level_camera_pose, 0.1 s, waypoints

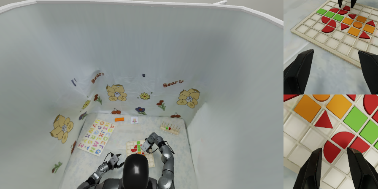R 55 1073 340, -32 93 -19, -69 -9 72, 32. L -129 1035 248, 73 44 53, 59 0 -81, 60. Camera 1096, 2 75 66, 100 -2 0
R514768335468593481431491572032 L468759312573544553559500419060

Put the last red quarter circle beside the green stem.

R513769336469593481432492573031 L468759312572544553559500420060
